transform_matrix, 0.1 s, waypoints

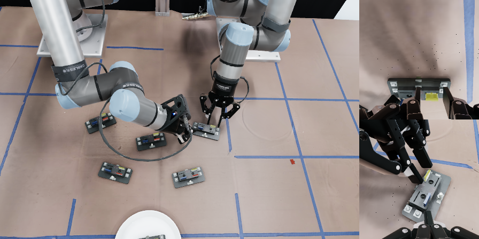R 464 110 20, -15 67 -73, 98 21 0, 0. L 438 184 34, 48 -13 -87, 27 96 0, 32. Camera 871 14 798, -50 6 -86, 2 100 6
right matrix: -0.157 0.977 -0.147 0.464 0.712 0.215 0.668 0.110 0.684 0.000 -0.729 0.020; gripper: 0.000
left matrix: -0.838 0.266 0.476 0.438 0.231 0.964 -0.132 0.184 -0.494 -0.001 -0.870 0.034; gripper: 0.032

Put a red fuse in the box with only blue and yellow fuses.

right matrix: -0.154 0.977 -0.148 0.464 0.713 0.214 0.668 0.110 0.685 -0.003 -0.729 0.021
left matrix: -0.857 0.216 0.468 0.438 0.180 0.976 -0.122 0.184 -0.483 -0.021 -0.875 0.054
